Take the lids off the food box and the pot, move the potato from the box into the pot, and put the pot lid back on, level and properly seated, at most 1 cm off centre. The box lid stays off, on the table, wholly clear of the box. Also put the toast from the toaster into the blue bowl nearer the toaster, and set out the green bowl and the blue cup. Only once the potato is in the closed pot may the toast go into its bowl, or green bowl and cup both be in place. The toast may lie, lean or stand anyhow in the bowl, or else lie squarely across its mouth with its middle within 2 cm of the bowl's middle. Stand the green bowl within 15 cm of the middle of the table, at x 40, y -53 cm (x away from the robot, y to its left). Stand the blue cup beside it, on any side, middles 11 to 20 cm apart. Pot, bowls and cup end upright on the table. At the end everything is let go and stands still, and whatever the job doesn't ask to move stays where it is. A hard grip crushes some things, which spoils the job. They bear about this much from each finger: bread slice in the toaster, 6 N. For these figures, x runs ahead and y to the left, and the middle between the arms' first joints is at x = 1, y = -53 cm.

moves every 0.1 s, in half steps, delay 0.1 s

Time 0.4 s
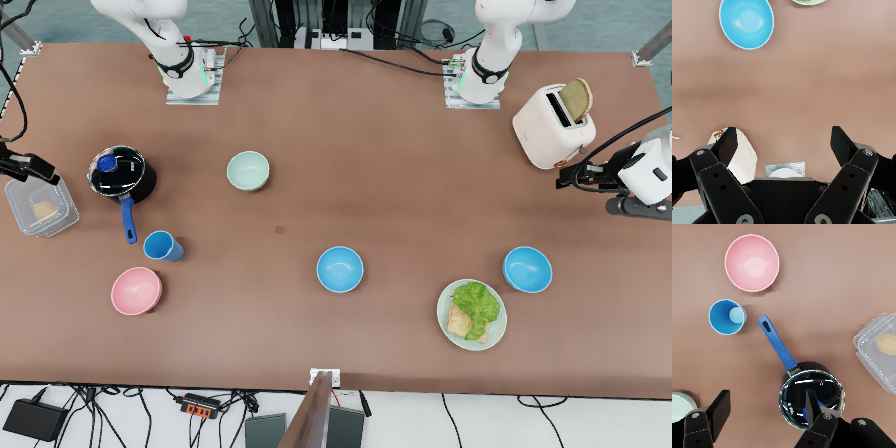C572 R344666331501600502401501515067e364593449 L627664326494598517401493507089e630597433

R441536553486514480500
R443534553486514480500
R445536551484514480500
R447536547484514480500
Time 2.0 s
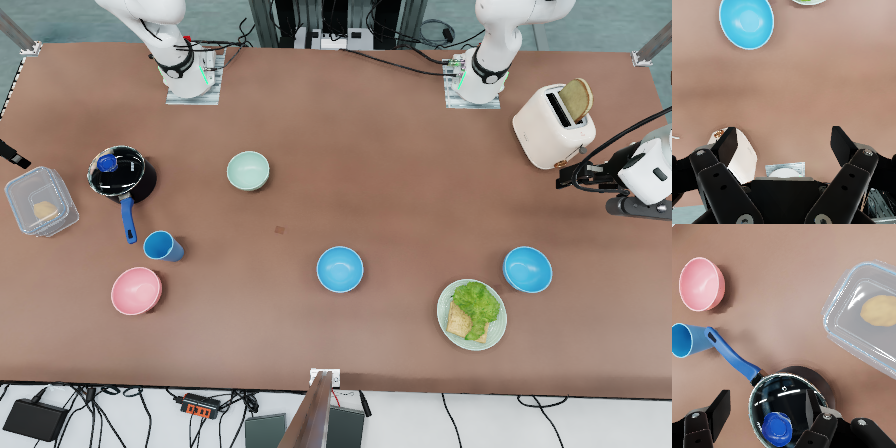C572 R304693356531592475418539542067e356592459 L627664326494598517401493507089e630597433

R429550526486516484500
R427550526488516484500
R431548526488516484500
R429548526488516484500
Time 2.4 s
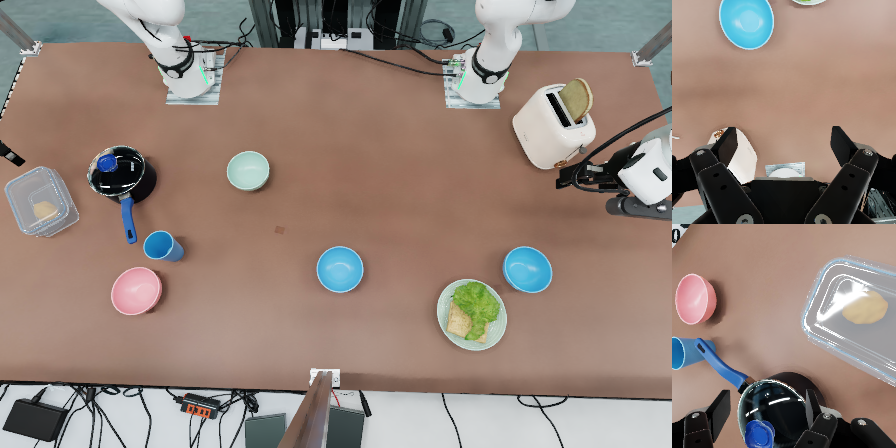C572 R293701361535587467426548547067e352593456 L627664326494598517401493507089e630597433

R429546526488514482500
R429540524488514484500
R425540524488514482500
R421540522488514482500
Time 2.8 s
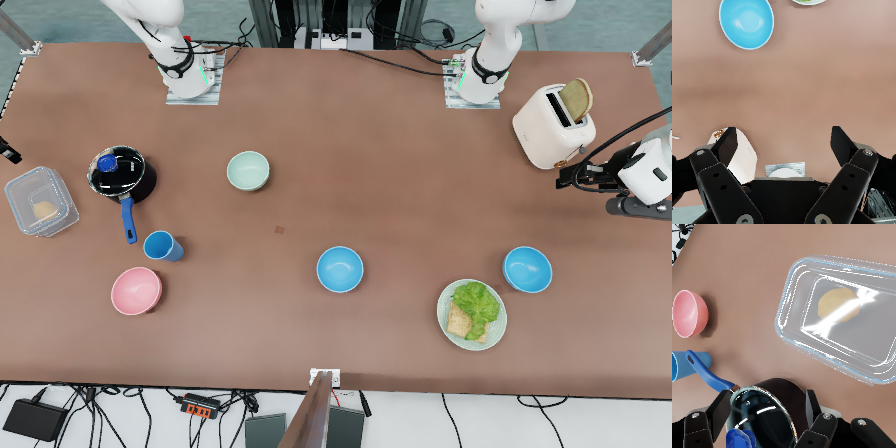C572 R284709367539583459434556550067e347596451 L627664326494598517401493507089e630597433

R422540520488514484500
R419544522488514484500
R419544522486514484500
R420542520486514484500
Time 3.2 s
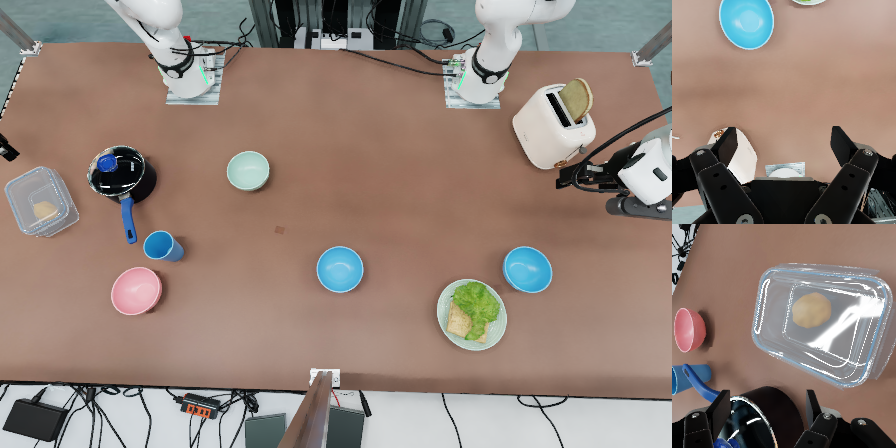C572 R274716372541577452443563553067e339600445 L627664326494598517401493507089e630597433

R419544522486514484500
R419542522486514484500
R422540520488512484500
R438528511490508488500
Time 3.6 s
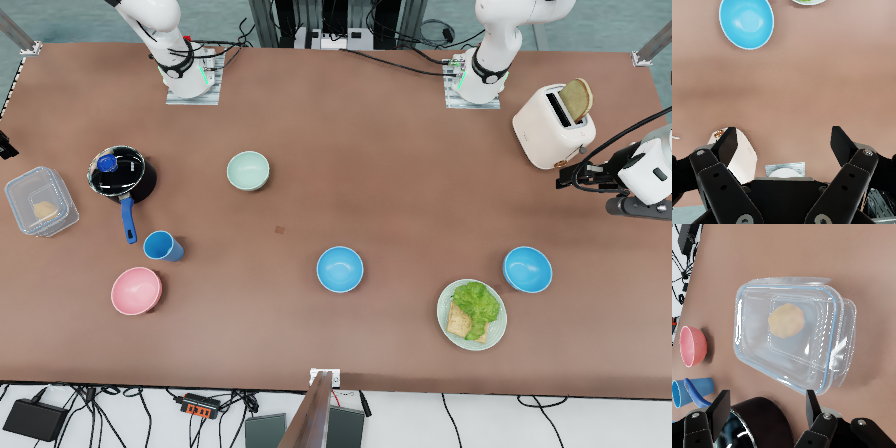C572 R264723377543571444454570554067e330606440 L627664326494598517401493507089e630597433

R446522507490506490500
R454516501490506492500
R458512499490506494500
R462510499490504494500
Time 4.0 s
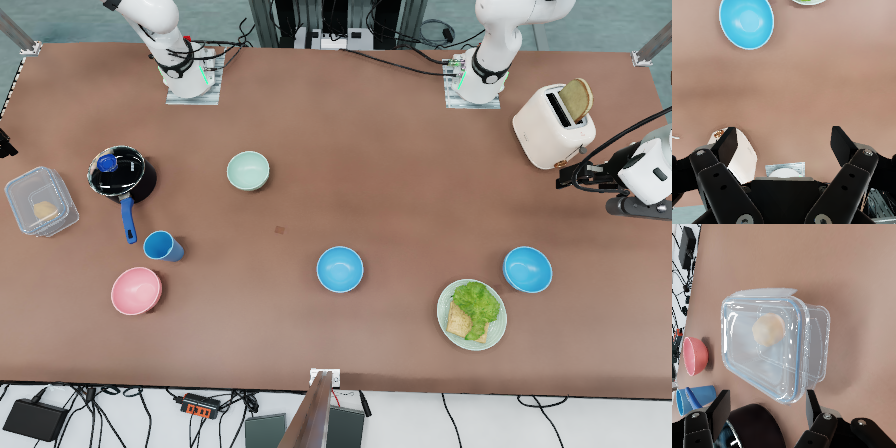C572 R257728381544567440460574554067e323612438 L627664326494598517401493507089e630597433

R466508499490504494500
R470506497490504496500
R472504497492502496500
R476504497492502496500
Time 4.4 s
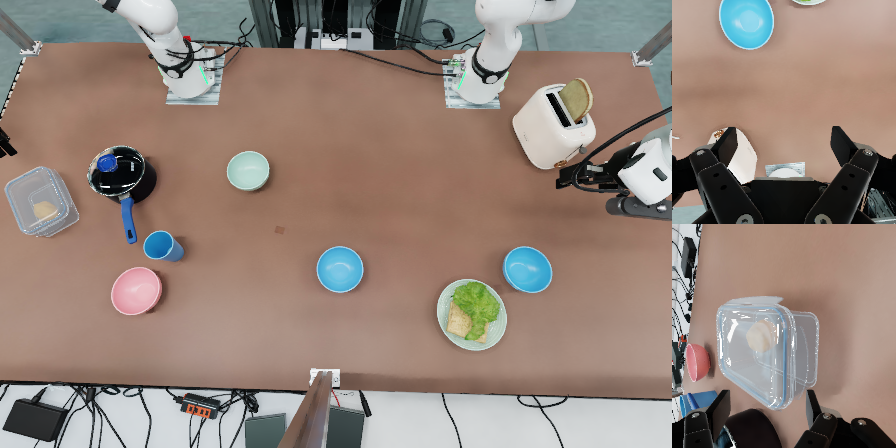C572 R253730382544565438463576554067e319615437 L627664326494598517401493507089e630597433

R476502497492502496500
R476502495492502496500
R480498494492502498500
R484496492492502498500
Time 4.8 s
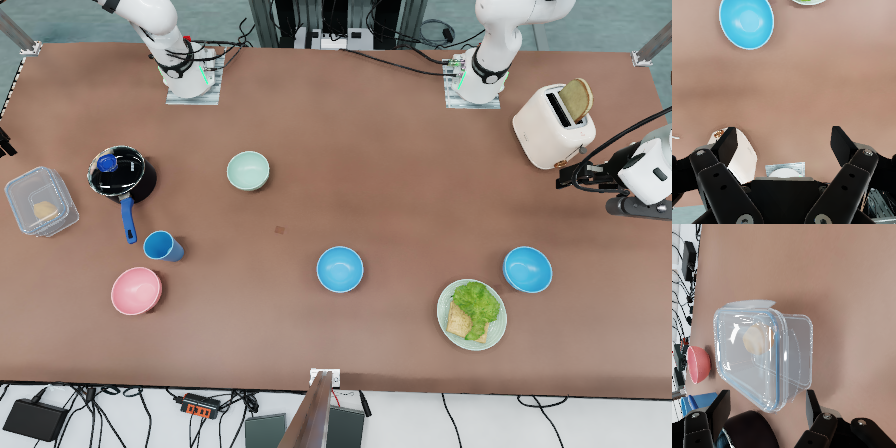C572 R251731383544564437465577554067e317617437 L627664326494598517401493507089e630597433

R488494490492500500500
R490492490492500500500
R492492490494500500500
R490492490494500500500
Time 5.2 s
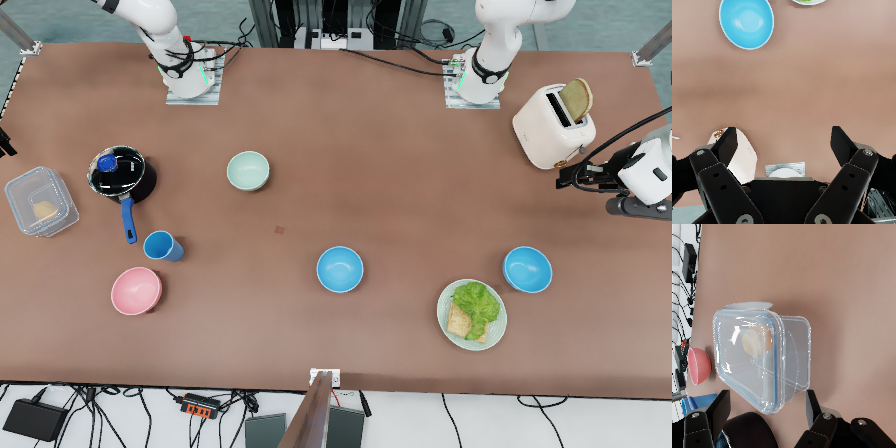C572 R250732383544563437466577553067e316618437 L627664326494598517401493507089e630597433

R492494494
R494496496
hold
hold
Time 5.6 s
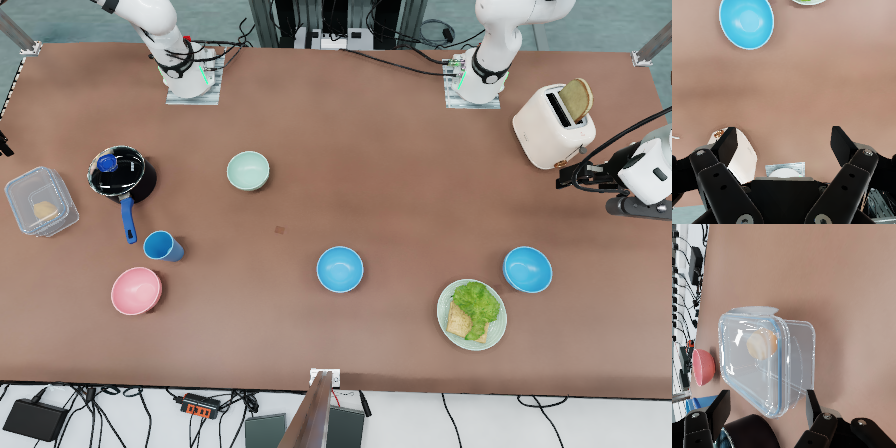C572 R249731382544562435466579552067e316618437 L627664326494598517401493507089e630597433

hold
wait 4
R508526490488498492500
R514550482478498485500
R514560482476498483500
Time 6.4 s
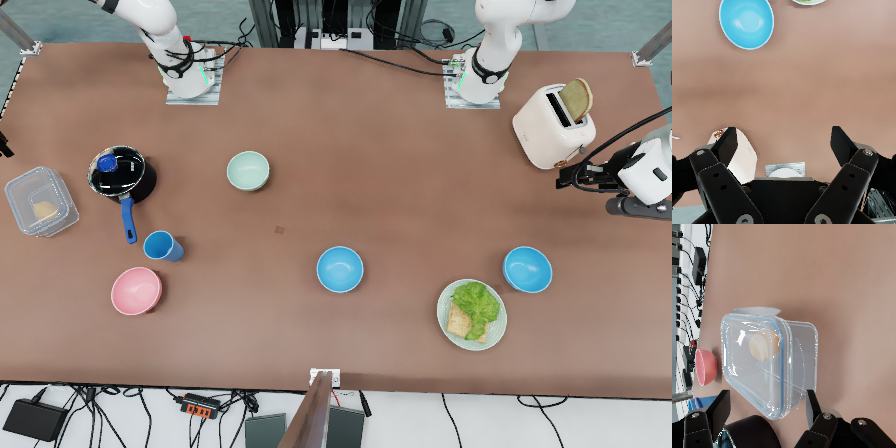C572 R250731381545559433467581549067e314620437 L627664326494598517401493507089e630597433

R512568482480498482500
R510562480484498486500
R509546476486498490500
R507526478490498494500
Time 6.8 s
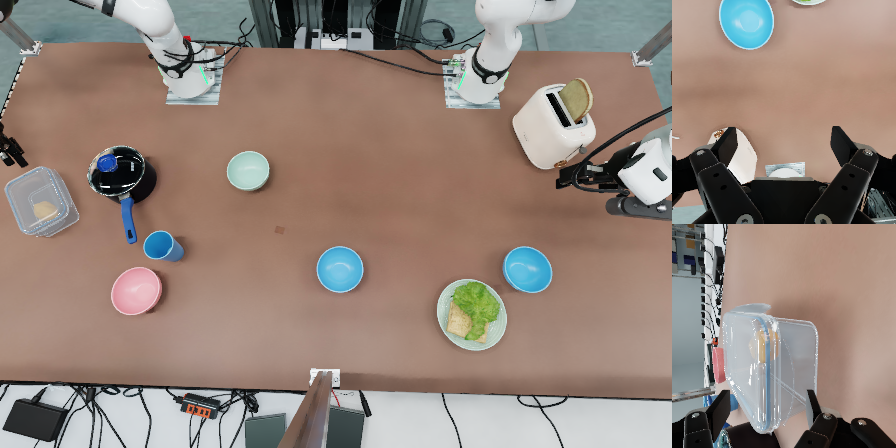C572 R253740378550547427474588539067e308628437 L627664326494598517401493507089e630597433

R508514480494498498500
R508506482
R508502482
R506502488
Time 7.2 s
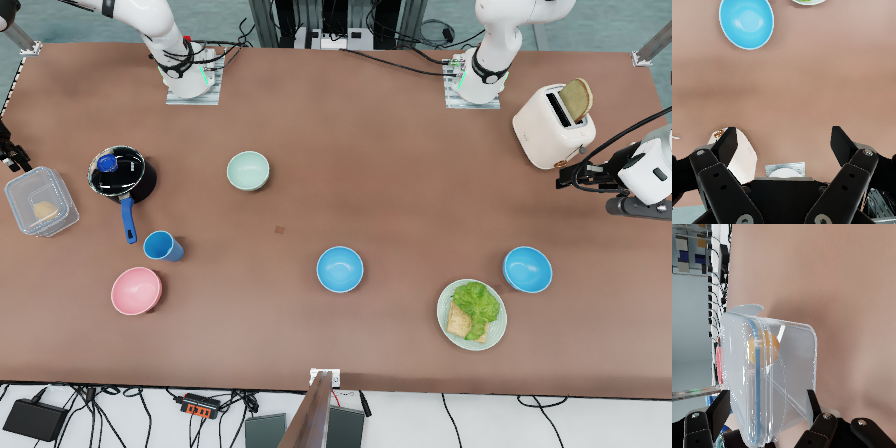C572 R254744375552543426475590536067e305632436 L627664326494598517401493507089e630597433

R508506490
R508510488
R510512486
R512514486
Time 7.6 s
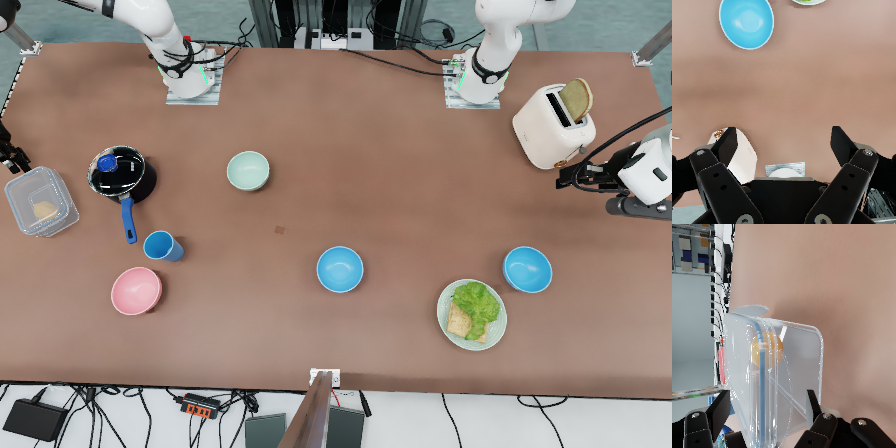C572 R255743373552542426475591535067e306632435 L627664326494598517401493507089e630597433

R510516490
R506514494
R504512496
R504512498
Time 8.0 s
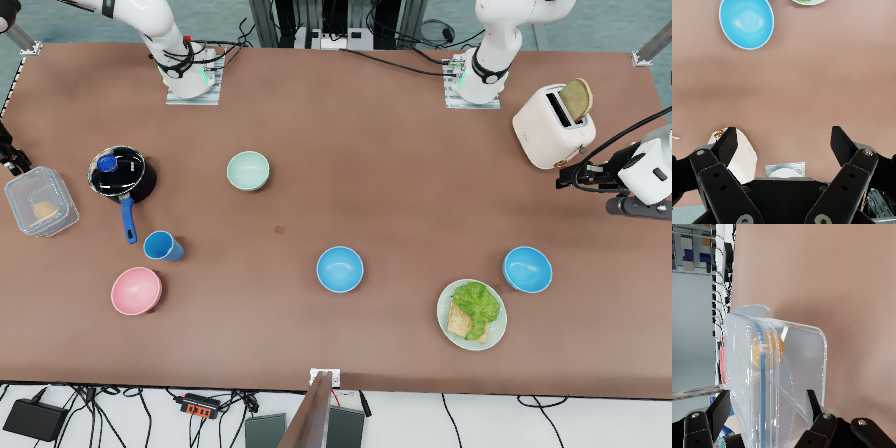C572 R256744372553542426476591534067e306633435 L627664326494598517401493507089e630597433

R502510498
R502510498
R504510498
R506506500
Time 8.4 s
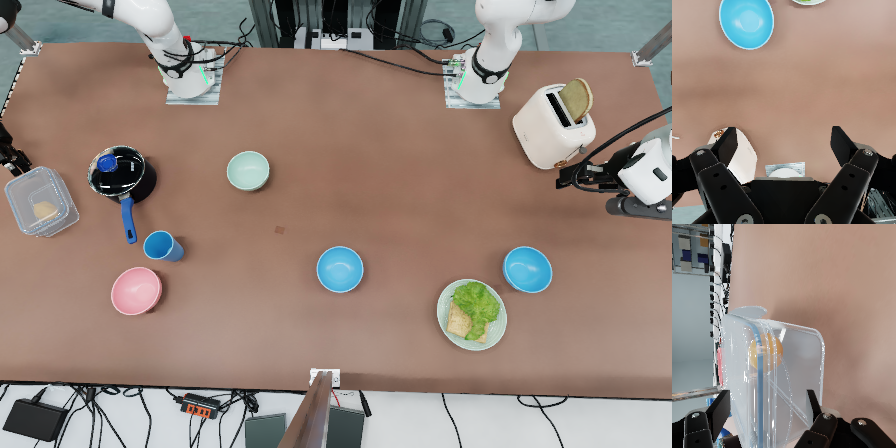C572 R256745372552543426475590535067e306633435 L627664326494598517401493507089e630597433

R506504502
R504500504
R502498504
R500496504
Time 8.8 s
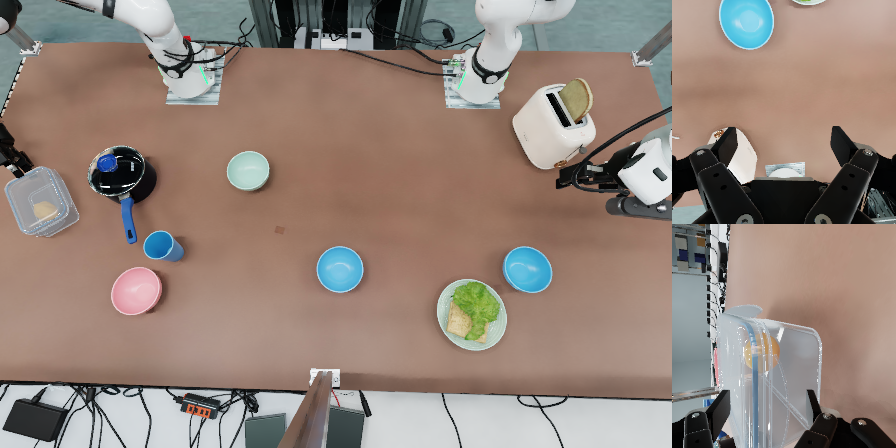C572 R257746371552544426475590536067e306633434 L627664326494598517401493507089e630597433

R498494504
R500494502
R500494500
R502494500
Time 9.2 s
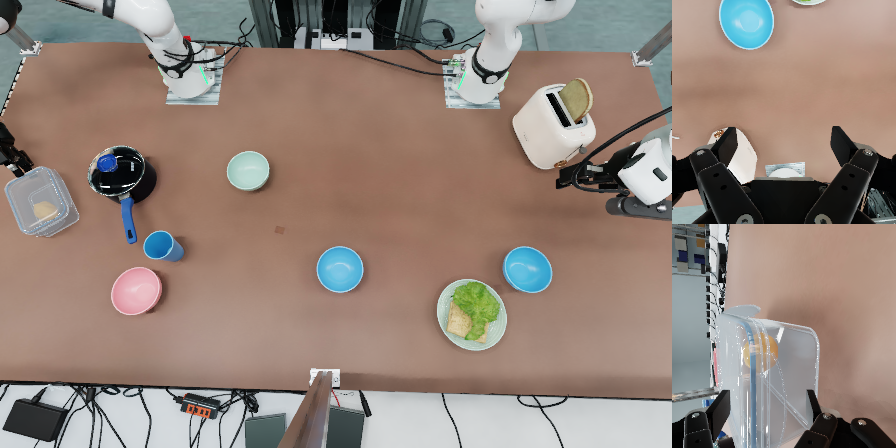C572 R256746372551544426475590536067e306633434 L627664326494598517401493507089e630597433

R502494498
R502494500
R502494500500500498460
R502496500500500498460
R502498502500500498460
R502498502502500498460
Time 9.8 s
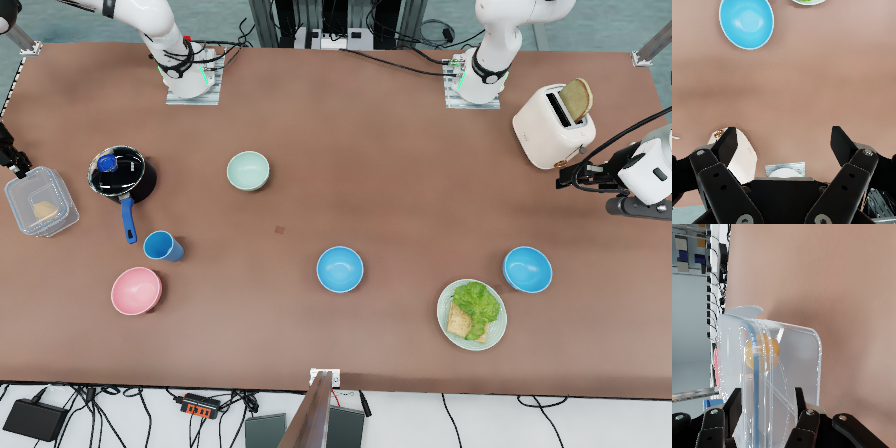C572 R256745372551543426475590535045e306632434 L627664326494598517401493507089e630597433

R502508502504500500460
R502508502504500500460
R502508502502500500460
R502508502
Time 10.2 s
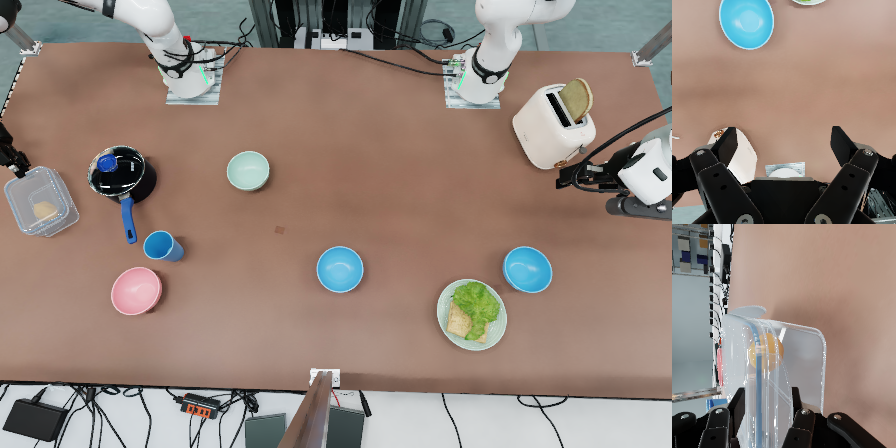C572 R256744372551543426475590535042e307632435 L627664326494598517401493507089e630597433

R502508502
R502508502
R502508502
R502488502504500502490
R502468502506500502490
R502448500510500504490
R502430500512498506490
R504412494520498514490
R510404490528498519490
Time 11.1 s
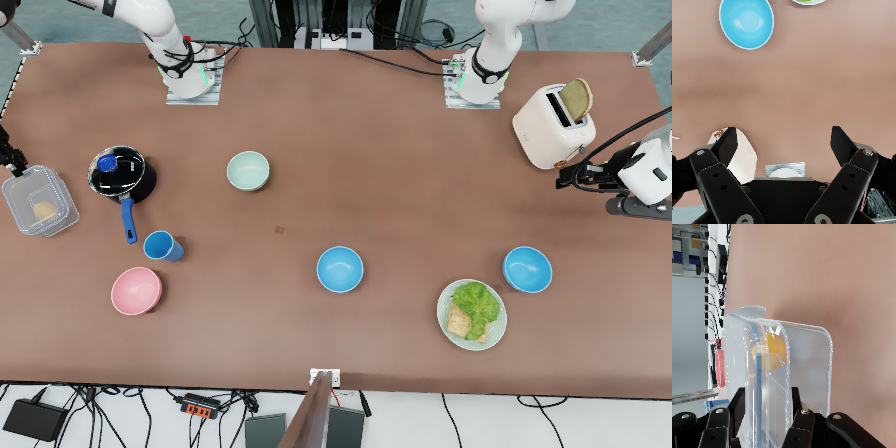C572 R256740371550547428474588539041e310627435 L627664326494598517401493507089e630597433

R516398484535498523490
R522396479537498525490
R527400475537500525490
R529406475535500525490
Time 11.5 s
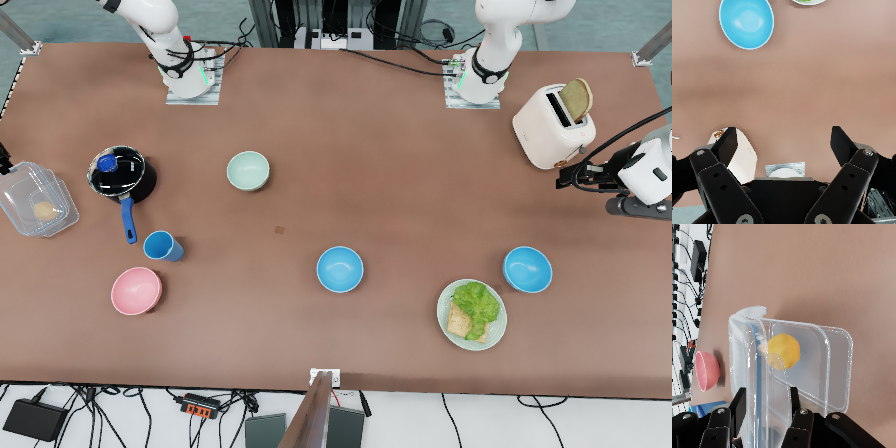C572 R257729368544565438463576554040e322615435 L627664326494598517401493507089e630597433

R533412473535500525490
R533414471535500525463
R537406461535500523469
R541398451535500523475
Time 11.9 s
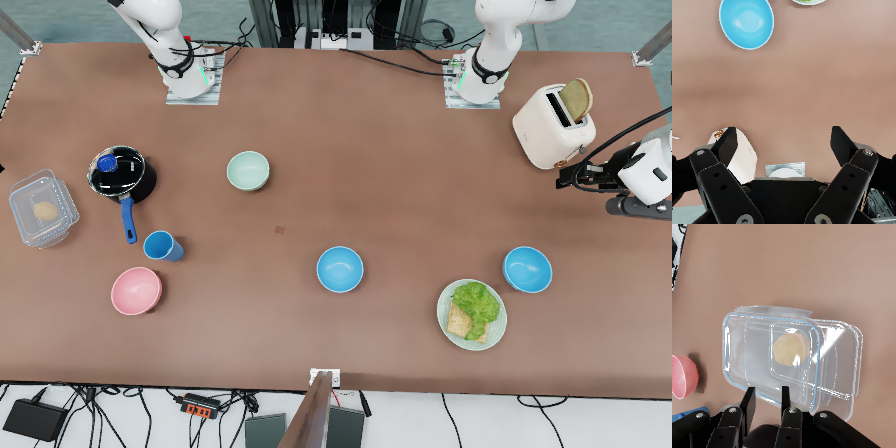C572 R262717363533581452454558567020e335605437 L627664326494598517401493507089e630597433

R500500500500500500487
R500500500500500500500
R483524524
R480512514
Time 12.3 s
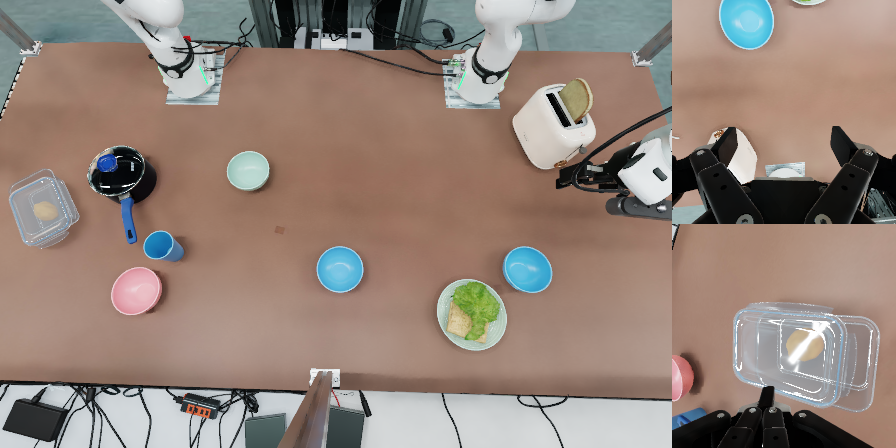C572 R267712359529586459451550571001e341601440 L627664326494598517401493507089e630597433

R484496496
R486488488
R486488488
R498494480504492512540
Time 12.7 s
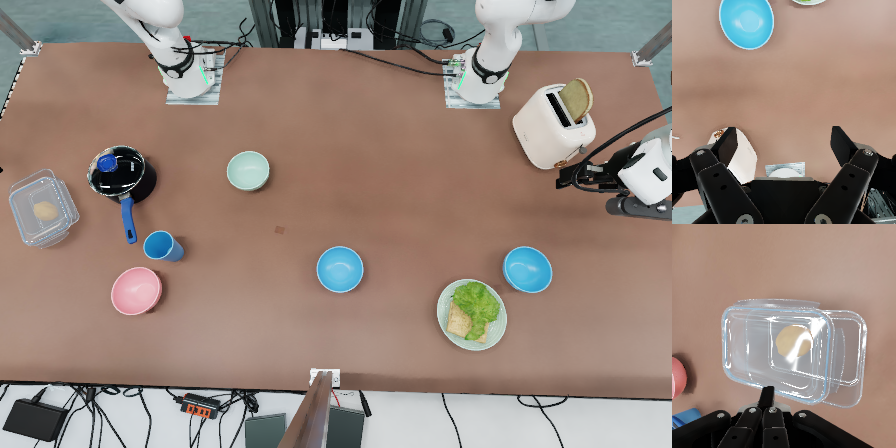C572 R266714361529587459452550572001e341601439 L627664326494598517401493507089e630597433

R511502472513488526540
R525510465523482535538
R545512461529482539524
R555510465529484541510
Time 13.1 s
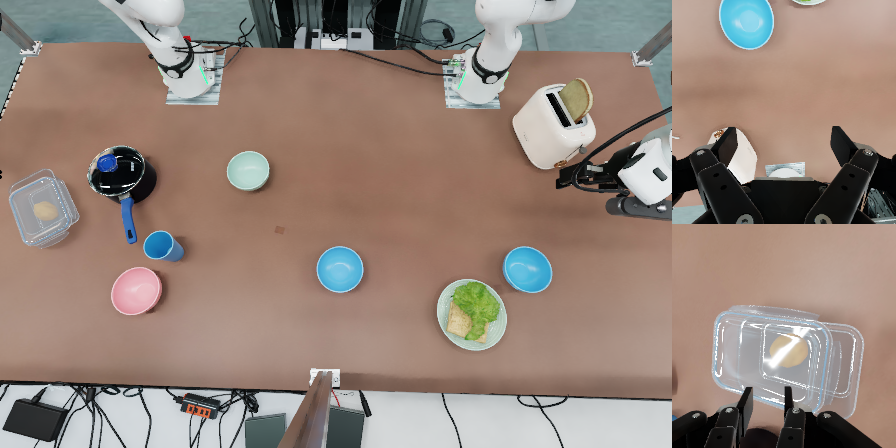C572 R266716358520592467442539571035e343601438 L627664326494598517401493507089e630597433

R555508473527484541500
R554506481527484539500
R550506487527484539500
R546506487527486539500
